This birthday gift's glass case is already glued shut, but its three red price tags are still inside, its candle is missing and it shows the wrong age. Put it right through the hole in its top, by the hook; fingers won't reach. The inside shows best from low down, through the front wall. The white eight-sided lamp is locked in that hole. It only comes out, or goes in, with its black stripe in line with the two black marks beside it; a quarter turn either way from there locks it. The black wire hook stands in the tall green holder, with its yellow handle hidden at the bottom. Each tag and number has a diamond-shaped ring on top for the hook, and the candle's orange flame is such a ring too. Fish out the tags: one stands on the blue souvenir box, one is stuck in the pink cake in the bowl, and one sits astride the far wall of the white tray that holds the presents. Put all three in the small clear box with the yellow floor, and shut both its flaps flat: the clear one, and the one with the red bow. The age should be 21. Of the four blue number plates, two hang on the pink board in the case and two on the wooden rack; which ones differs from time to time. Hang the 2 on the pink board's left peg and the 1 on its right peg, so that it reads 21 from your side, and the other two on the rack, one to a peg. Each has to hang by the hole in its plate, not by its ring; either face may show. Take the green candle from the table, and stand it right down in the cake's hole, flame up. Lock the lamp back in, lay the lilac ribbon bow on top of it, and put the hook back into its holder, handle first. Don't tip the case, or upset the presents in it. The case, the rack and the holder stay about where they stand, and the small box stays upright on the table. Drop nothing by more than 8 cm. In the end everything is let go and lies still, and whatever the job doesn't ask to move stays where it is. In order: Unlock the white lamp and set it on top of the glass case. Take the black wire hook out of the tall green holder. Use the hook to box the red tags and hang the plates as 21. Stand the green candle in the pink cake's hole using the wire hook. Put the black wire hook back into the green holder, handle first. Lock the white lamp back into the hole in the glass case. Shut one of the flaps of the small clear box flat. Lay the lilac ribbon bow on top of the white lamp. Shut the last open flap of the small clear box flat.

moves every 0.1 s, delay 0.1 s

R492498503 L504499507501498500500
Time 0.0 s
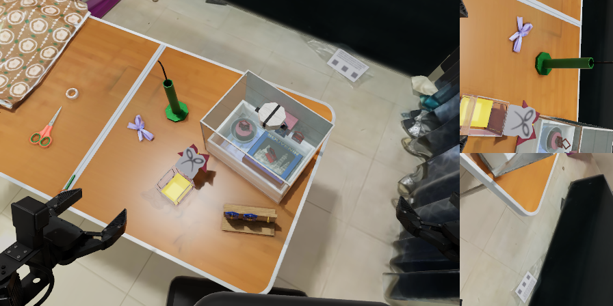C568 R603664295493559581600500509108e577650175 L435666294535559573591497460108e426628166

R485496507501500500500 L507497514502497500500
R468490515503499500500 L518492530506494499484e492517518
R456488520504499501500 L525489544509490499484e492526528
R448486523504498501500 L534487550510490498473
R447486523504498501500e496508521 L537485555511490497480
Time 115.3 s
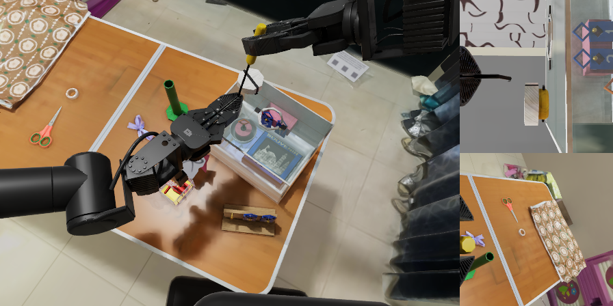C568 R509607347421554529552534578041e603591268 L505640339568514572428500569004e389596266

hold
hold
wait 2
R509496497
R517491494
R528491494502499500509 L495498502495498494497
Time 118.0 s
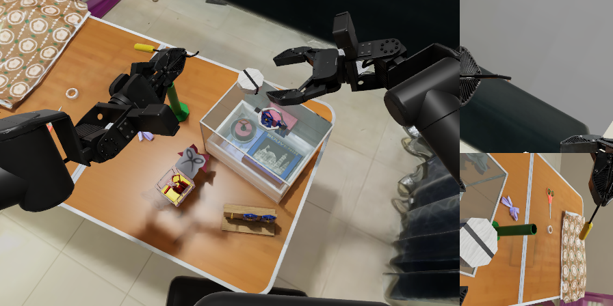C568 R520651360414547520523500597091e601613263 L474625357549516586539584462004e380590251

L482491516486490475497
L483493516486490476497
L484494515485491475497
L484495515485491475497
L483495515485491476497
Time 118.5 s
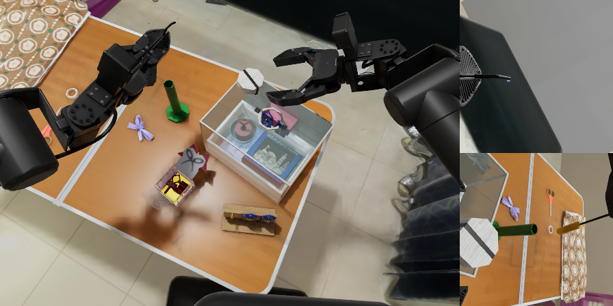C568 R520651360414547520523501597091e601613263 L466621365543518589578543454004e379589250

L486498513487492478497
L489500510490493481497
L494509505492496486497
L498514502494497489497
L500513500497498494497
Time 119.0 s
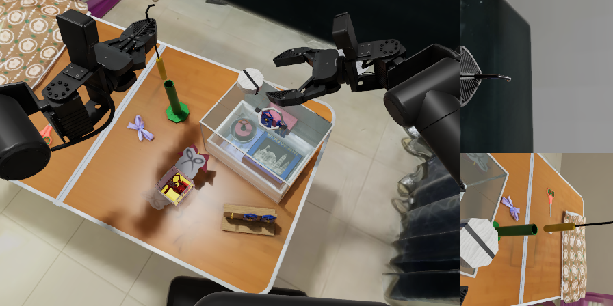C568 R520651360414547520523501597091e601613263 L461621370539520590591503459004e379590250

L500508499
L500503499
L500502499
L500502499
L500502499
L500502499
hold
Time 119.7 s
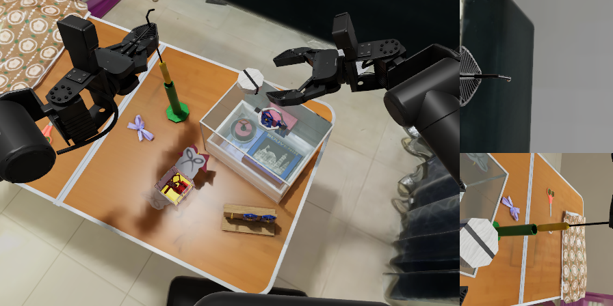C568 R520651360414547520523501597091e601613263 L461623370539520590592500460004e380591251

hold
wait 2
R495503502500500500495 L500502502499500500497
R489506503500500500495 L500504505
R481511504500500500486 L500507505
R478514505500500500488 L500511502
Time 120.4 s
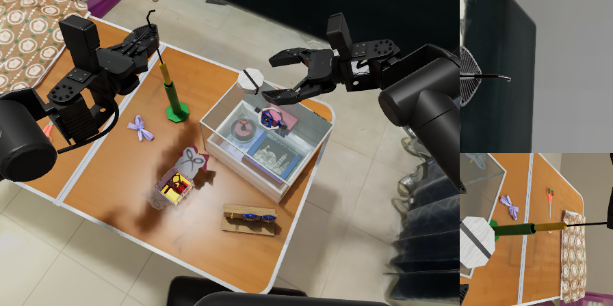C568 R517653361414547520523500597087e599613264 L461625370539521590592500460004e380591251

R480513504500499501486 L500518500
R484510503500500500491 L500522500
R493507501499500500460 L500531500
R497502500500500500460 L500538500
R501501501500500500460 L500542500
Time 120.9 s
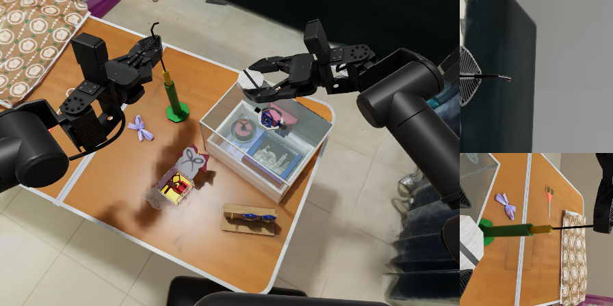C568 R510657362414547520523500597061e593615266 L461635371539520590592500460004e381594254

R501501499500500500460 L500541500
R501494499500500500460 L500542500
R501487498499499500460 L500542500
R507487488500494500490 L500536499
R512489478501490500490 L499529499
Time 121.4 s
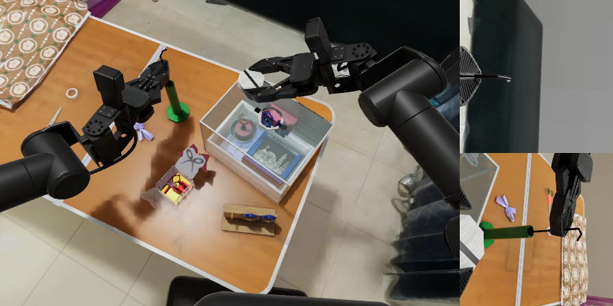C568 R510655360413547517520501598060e594615266 L461654371539521590592499460004e385602258

R518497471501488500490 L499521500
R518499467501486500490 L500517500
R519502466500486499490 L501509500499500500524
R518503467500486499490e507505492 L500503500499500500524
R513504478500490500490e502507495 L495498490500500500522
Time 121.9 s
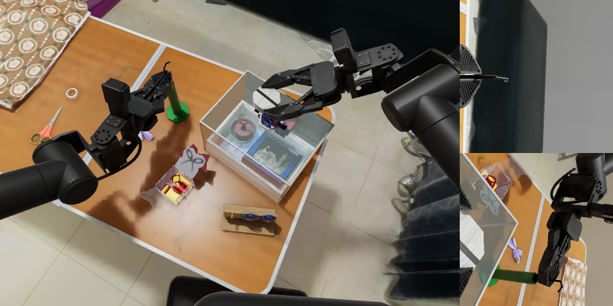C568 R519653344412547496496500600060e601614262 L461662371539522590592499461013e387605259

R507505489500495501490 L490494479500500500510
R503504496 L487495473499500500507
L488495473499500500505
L493498484
L498500495
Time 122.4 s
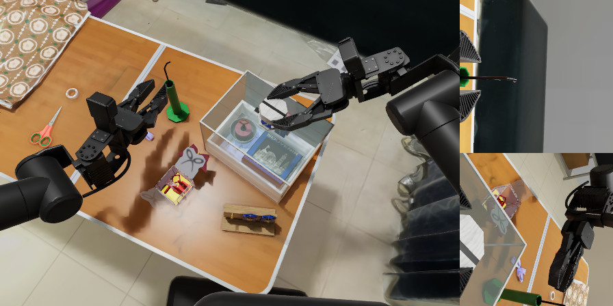C568 R522655340412547490488500599060e601615261 L456660360539522590592499461031e382601253

hold
hold
hold
R499502499 L496503497496496500500
R498505499499500501490 L492507495492491499500
R499508499 L491506494489488498506
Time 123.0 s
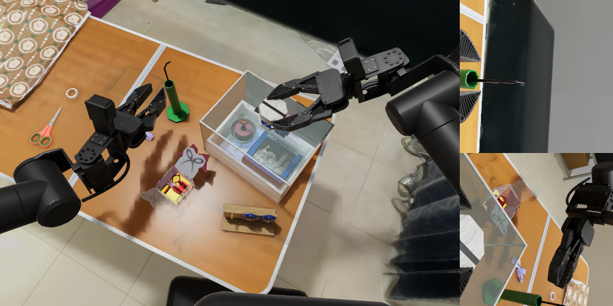C568 R521655340412547490488500599060e601616261 L454662359534526590594497465032e382600252

R500511499 L491506493487487498506
R500511500 L492505492488487499507
R499512499 L492505493488487499505
R500507500 L492506493488487498506
R500503500 L493505494488487498505
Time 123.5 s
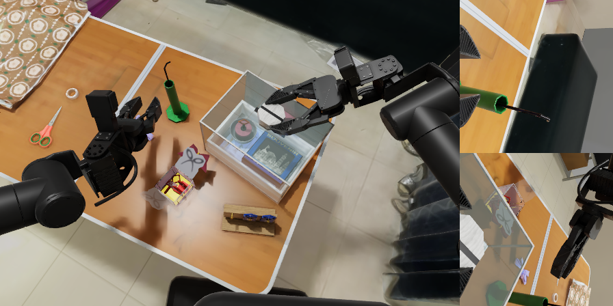C568 R521660339412546489488500599060e600618260 L448667354511547587599489493040e381598251

R500501501500509500490 L494508494487487498506
R500501502500518500490 L495507496488487498505
R502501501500526500490 L495509497488487498505
R502501501500532499490 L496510498488487498500
R503501498500533499490 L494512500488486498505
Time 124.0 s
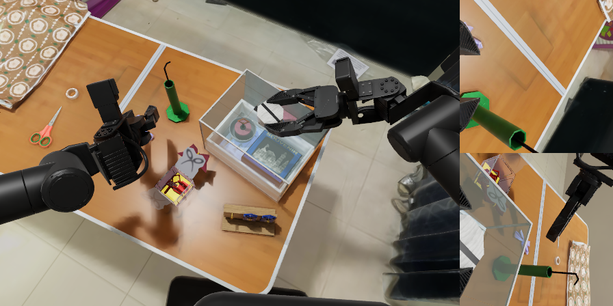C568 R521660341413546516519501598060e609620250 L443674350492568573597487522047e384599256

R503501498500533499490e513517462 L494513501488486498500
R503501497500532500490e502524468 L494514501488486498505
R502501497500532501490 L495515502488486499500
R501501497500532500490 L496516503488486499500
R501501497500532500490 L496516503488486498500
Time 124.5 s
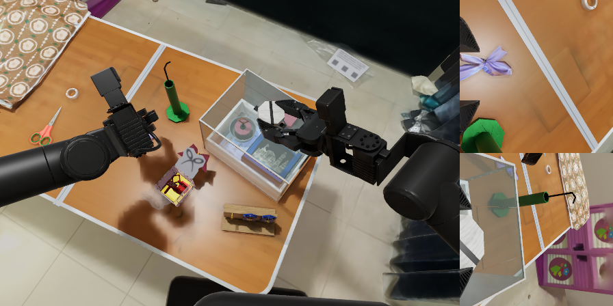C568 R522660342440546565574500568060e612629235 L439683348478584550587494549052e390602265

R500501498499532501490 L495514503490487498500
R500501498499533501490e446544495 L496513504491489499500
R499501498500527501490e447537496 L498507503495494499500e509497512
R498501497500521501490 L500500504e503493506
R498501498499511501490 L499498503
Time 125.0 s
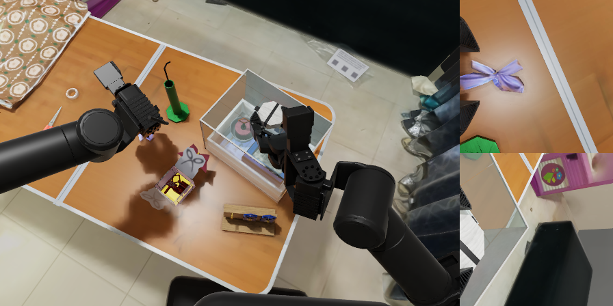C568 R524660342485546588598500517060e593647232 L438689348474591532577500564052e395604272

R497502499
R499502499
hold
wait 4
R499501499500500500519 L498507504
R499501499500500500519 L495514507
